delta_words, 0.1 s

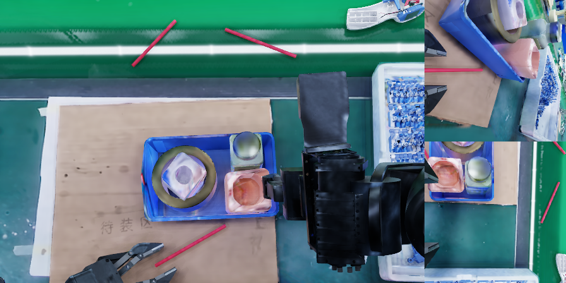R 90 666 110, -1 96 27, 100 0 4, 70. L -117 817 12, 77 46 43, 49 0 -87, 35. Camera 844, -4 97 24, 100 4 0

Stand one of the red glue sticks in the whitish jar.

R open 1 L down 6 away 1 tipaway 0 close 35
